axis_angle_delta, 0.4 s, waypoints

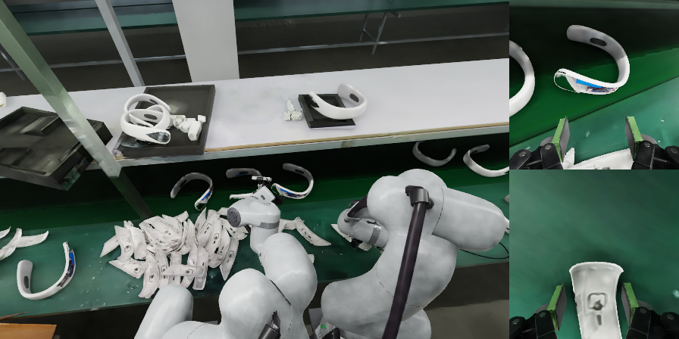R 318 -470 15, -3 -3 -100, -53 85 -1, 66. L 524 -111 152, 60 -54 -59, -41 -84 35, 68. Camera -81 21 1073, 64 -4 -76, -10 -99 -3

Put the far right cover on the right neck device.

right position: -0.1 0.1 0.1; rotation: -0.18 0.98 0.03 0.5; gripper: 2.6
left rotation: 0.86 0.31 0.41 0.6; gripper: 6.8
